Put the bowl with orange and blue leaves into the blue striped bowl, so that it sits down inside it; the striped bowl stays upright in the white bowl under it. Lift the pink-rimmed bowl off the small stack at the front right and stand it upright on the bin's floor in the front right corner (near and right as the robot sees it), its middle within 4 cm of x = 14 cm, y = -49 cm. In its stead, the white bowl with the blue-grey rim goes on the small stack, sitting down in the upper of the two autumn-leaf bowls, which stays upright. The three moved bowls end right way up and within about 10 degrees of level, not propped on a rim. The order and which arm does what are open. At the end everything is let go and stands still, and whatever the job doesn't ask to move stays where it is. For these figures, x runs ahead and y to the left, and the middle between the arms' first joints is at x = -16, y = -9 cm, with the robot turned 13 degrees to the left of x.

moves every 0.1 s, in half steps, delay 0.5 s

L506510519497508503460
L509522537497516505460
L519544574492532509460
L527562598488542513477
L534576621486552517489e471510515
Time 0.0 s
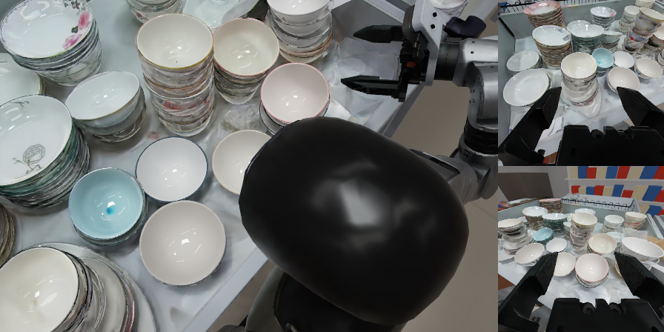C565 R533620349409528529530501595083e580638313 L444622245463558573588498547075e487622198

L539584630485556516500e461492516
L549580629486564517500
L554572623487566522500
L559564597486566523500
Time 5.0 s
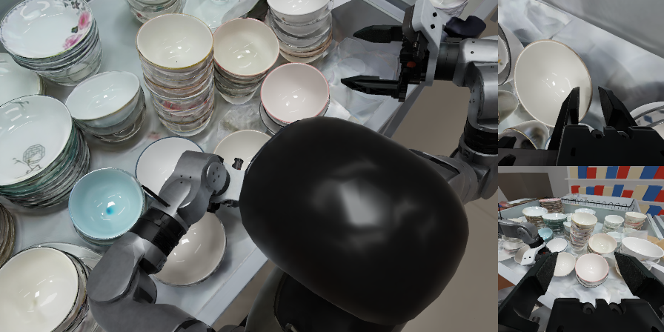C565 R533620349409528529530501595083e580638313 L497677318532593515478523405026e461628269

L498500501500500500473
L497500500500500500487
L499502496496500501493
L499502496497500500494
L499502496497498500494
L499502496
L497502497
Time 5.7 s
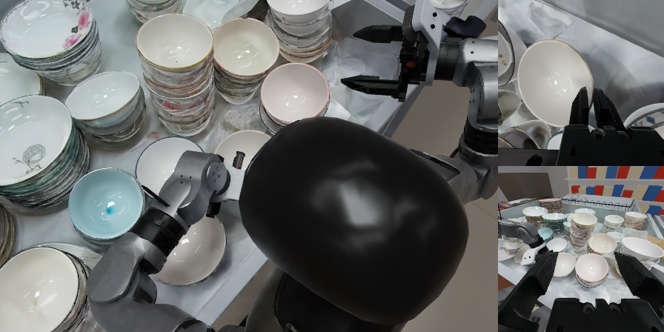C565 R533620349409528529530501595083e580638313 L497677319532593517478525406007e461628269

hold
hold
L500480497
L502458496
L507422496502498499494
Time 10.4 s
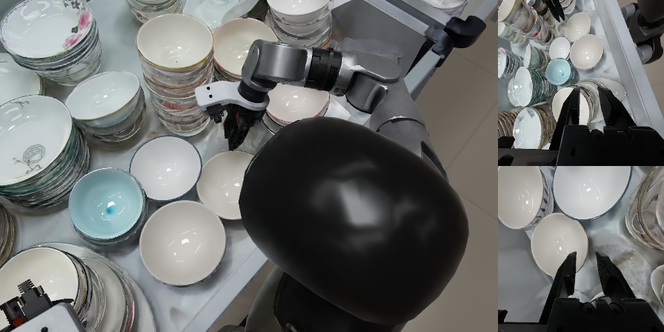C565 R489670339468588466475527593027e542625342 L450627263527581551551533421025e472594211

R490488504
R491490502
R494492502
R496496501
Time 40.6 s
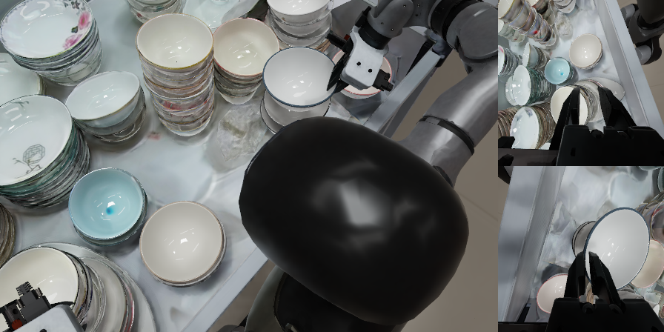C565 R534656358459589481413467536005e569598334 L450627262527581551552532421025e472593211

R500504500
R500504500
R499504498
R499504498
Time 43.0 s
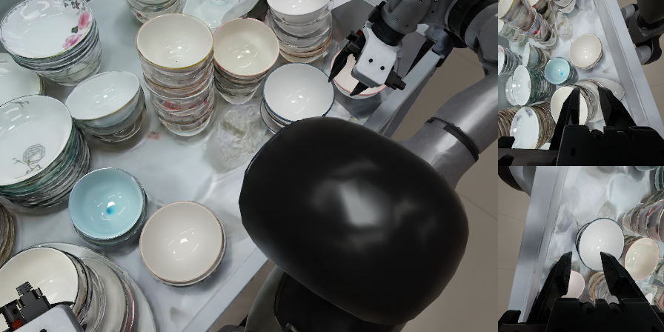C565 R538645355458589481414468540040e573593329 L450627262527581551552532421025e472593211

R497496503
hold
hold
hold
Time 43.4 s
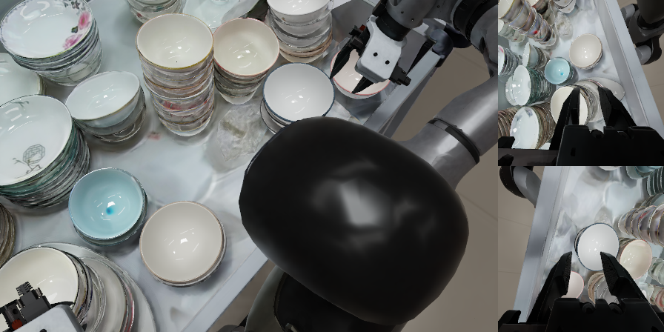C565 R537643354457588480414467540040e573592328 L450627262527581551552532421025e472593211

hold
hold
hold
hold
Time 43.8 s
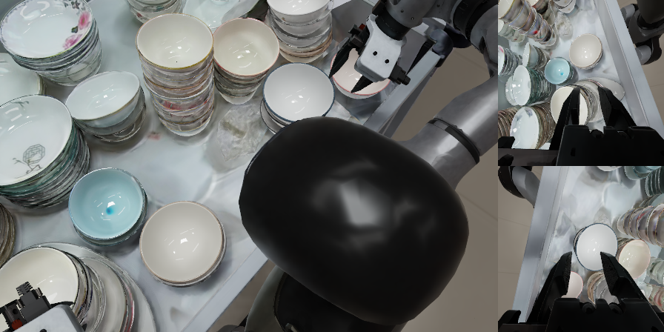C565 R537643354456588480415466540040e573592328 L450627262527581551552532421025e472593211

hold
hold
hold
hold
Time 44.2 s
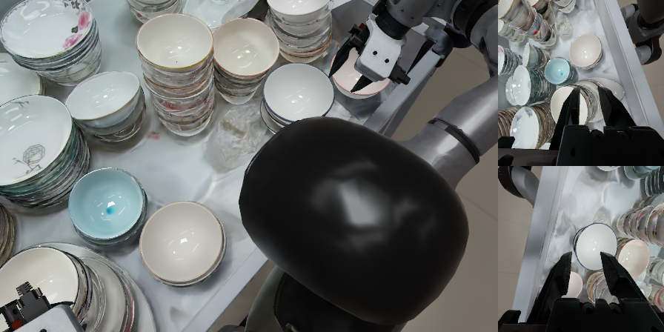C565 R537642355456588480415466540040e573592328 L450627262527581551552532421025e472593211

hold
hold
hold
hold
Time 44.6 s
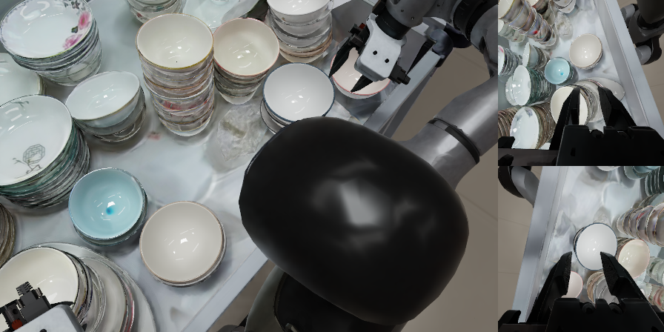C565 R537642355456588481415466540040e573592328 L450627262527581551552532421025e472593211

done
